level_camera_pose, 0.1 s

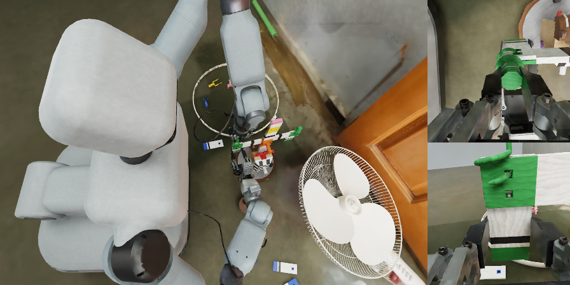R 101 1019 383, -25 14 96, 97 2 25, 42. L 94 921 381, -7 100 -1, 98 7 18, 18. Camera 1290, 0 93 38, 100 0 0
R525755346475514596597502525042 L523730345493600499598507518018

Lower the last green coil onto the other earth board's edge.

R525755346475514596597502525000 L523730345493600500599507488000
